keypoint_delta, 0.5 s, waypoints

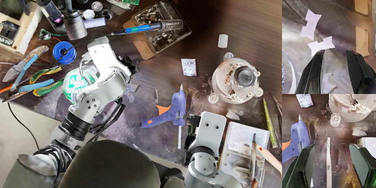R 145 928 70, 18 75 64, 96 0 -27, 44. L -46 986 229, 11 86 51, 85 -34 39, 28. Camera 1017, 0 99 15, 100 0 0

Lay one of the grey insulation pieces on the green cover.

R500500500496500502504500499 L489490532504512480492508480
